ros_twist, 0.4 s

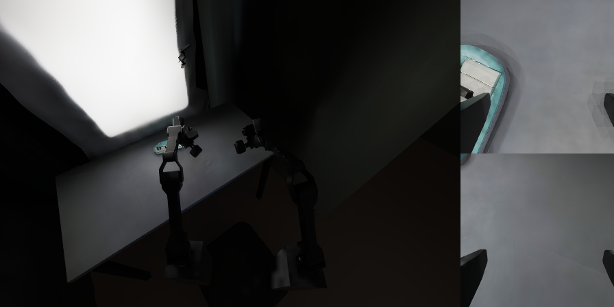R 539 7 131, 51 49 -71, 60 -79 -12, 86. L 576 310 43, 41 -17 -90, -65 -74 -16, 86. Camera -112 38 863, 62 4 -78, 5 -100 -1

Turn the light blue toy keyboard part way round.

right_twist: {linear: {x: 0.000, y: 0.000, z: 0.000}, angular: {x: 0.00, y: 0.00, z: 0.00}}
right_gripper: {position: 0.086}
left_twist: {linear: {x: -0.031, y: 0.007, z: 0.041}, angular: {x: 0.00, y: 0.00, z: 0.00}}
left_gripper: {position: 0.086}
